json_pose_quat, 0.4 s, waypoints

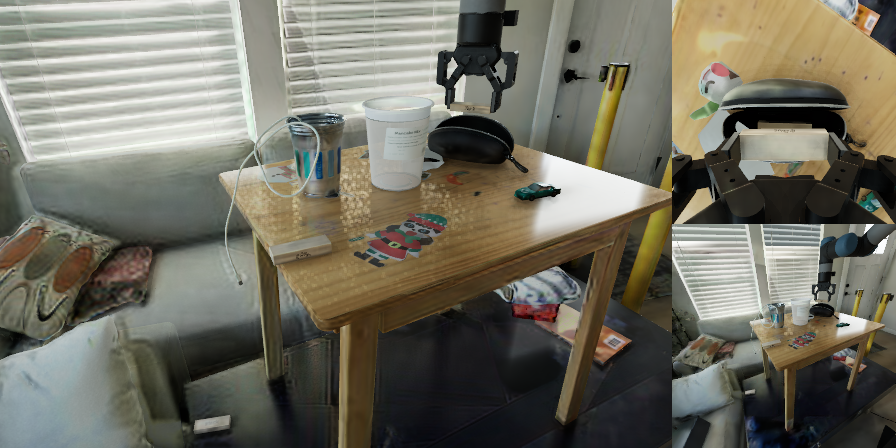R 633 -91 105, 0 0 -100, -94 -33 0, 72. Camera 154 596 280, 71 -53 -46, -61 -79 -4
{"arm": {"position": [0.633, -0.091, 0.105], "rotation": [0.000, -0.815, 0.579, 0.001], "gripper": 0.072}}

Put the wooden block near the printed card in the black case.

{"arm": {"position": [0.634, -0.094, 0.039], "rotation": [0.000, -0.815, 0.579, 0.000], "gripper": 0.053}}
